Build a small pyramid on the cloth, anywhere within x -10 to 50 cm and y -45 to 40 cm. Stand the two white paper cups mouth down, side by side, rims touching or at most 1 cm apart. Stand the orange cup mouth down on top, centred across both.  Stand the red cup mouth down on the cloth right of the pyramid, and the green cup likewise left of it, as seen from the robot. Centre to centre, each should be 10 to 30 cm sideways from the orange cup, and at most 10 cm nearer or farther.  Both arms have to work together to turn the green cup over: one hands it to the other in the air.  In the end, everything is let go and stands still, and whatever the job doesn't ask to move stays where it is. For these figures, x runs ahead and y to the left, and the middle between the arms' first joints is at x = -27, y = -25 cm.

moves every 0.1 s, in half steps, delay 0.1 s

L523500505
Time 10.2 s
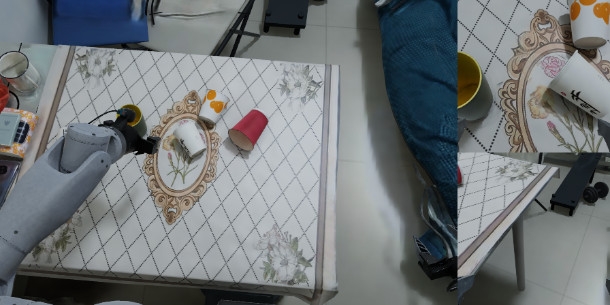C570 R614724286478555580596498528081e601659167 L447730348521584551593498464083e394670250

L545498512498502502500
L566502515
L570504520498504500500e529528551
L572510516496506499500e529518555
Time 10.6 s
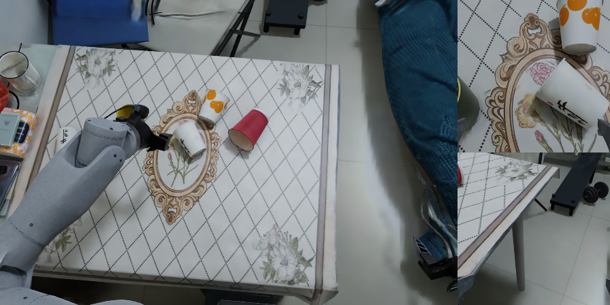C570 R614724286478555580596498528081e601659167 L456731350520585549593499463083e398677255

L566506521498506502500
L568512520496506501500
L570512518496506501500
L568512518498506502500
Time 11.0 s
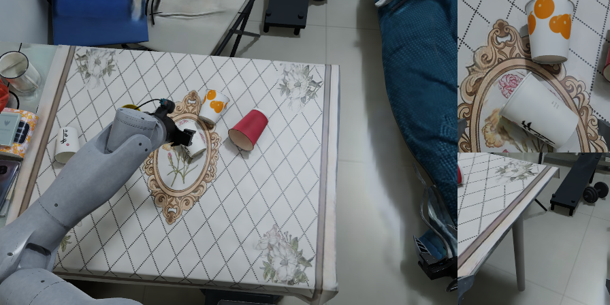C570 R614724286478555580596498528081e601659167 L469733354521587545591499459083e405682266

L568512520498506502500
L568516518496506501500e541498552
L566516517495506503500e543494553
L562516519495504503500
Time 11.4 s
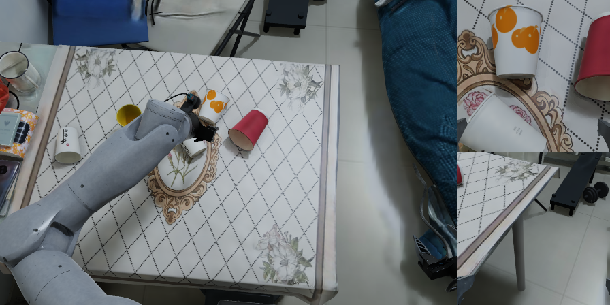C570 R614724286478555580596498528081e601659167 L483736357521588542590499456083e413683276

L566516517496504501500
L565518515495506503500
L565518515495506503500e546480547
L556516516498506502500e540470544
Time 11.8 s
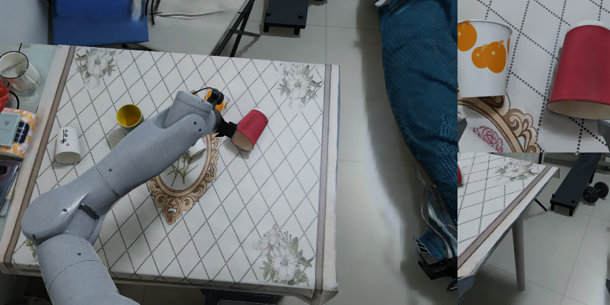C570 R614724286478555580596498528081e601659167 L494740360521590539589500453083e422684283

L546512519497506504500
L540514514497504504500
L543514512497504504500
L537514509495506503500e536470529
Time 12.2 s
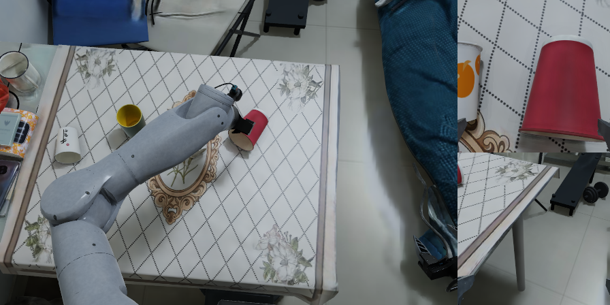C570 R614724286478555580596498528081e601659167 L505743363520591536587500450083e432680291

L533512509496506501500e532460531
L520508513497504506500
L523510509495504503500
L525512506496506501500
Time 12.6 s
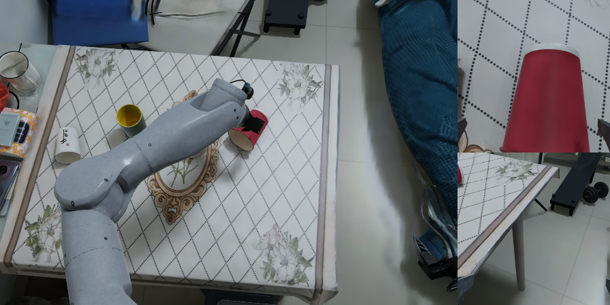C570 R614724286478555580596498528081e601659167 L510746365520593532585500448083e438676295

L517512506497504504500e528468518
L510506503e516462518
L503502508499504504500
L509506505497504504500
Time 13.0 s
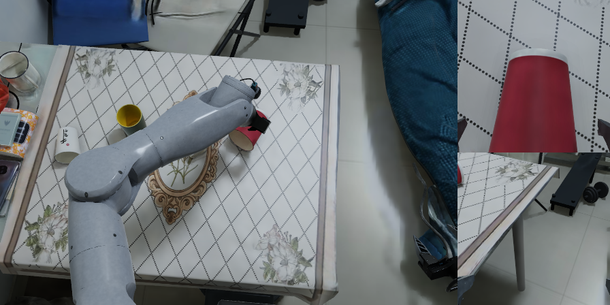C570 R614724286478555580596498528081e601659167 L515748366520594529583500445083e443672299

L508506503
L508504503498504502500e516470512
L506508503e520462513
L501502510
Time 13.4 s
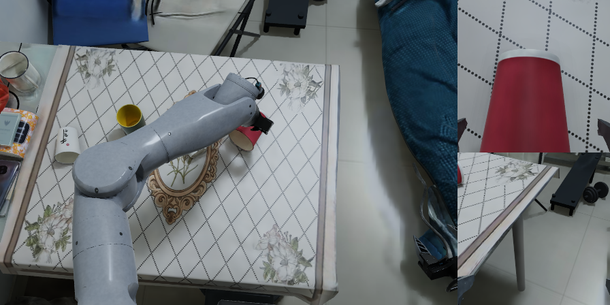C570 R614724286478555580596498528081e601659167 L517750366520594526582499443083e446669300

L501506504500502502500
L504510503
L502506502e513484506
Le509484505
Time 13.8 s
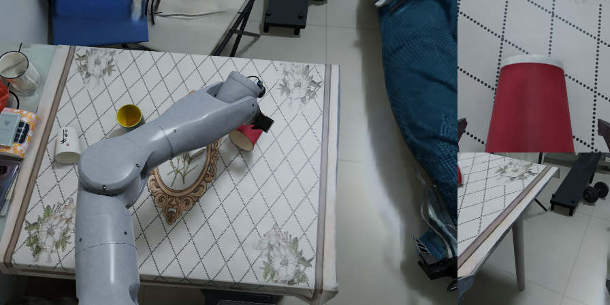C570 R614724286478555580596498528081e601659167 L517751367519595526582499442083e449666301

L497498504
hold
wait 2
L503516506500502502500
L506534513
